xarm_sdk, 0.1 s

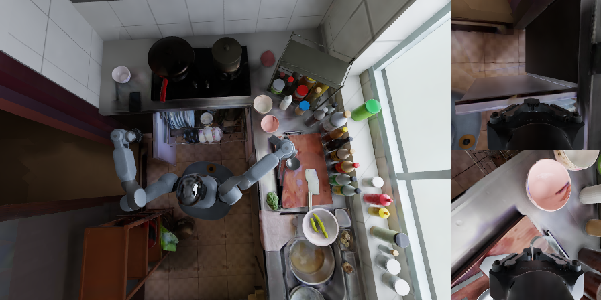R 409 -496 125, 35 -17 -92, 84 -38 39, 4. L 289 460 55, 30 8 -95, 92 24 31, 0. Camera 62 -198 1366, 18 5 -98, 20 -98 -1
right.set_servo_cartesian([409.4, -496.3, 124.9, 157.0, 0.3, 65.6])
right.set_gripper_position(33)
left.set_servo_cartesian([288.9, 459.5, 55.5, 162.0, 0.0, 104.5])
left.set_gripper_position(0)

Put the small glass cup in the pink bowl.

right.set_servo_cartesian([458.3, -449.5, 123.0, 157.7, 0.4, 73.0])
right.set_gripper_position(0)
left.set_servo_cartesian([288.9, 459.7, 55.4, 162.0, 0.1, 104.5])
